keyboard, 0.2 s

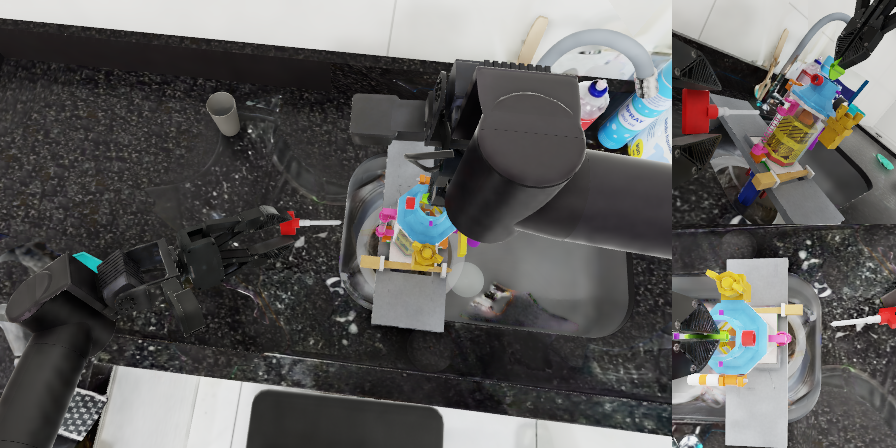R 140 644 251, 0 100 0, 11 0 99, 4. L -81 756 236, 88 25 40, 5 80 -60, 41. Camera 884, 0 95 31, 100 0 0

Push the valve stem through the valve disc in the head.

R> x4 L> d16 r11 w3 i8 e1 j1 x15
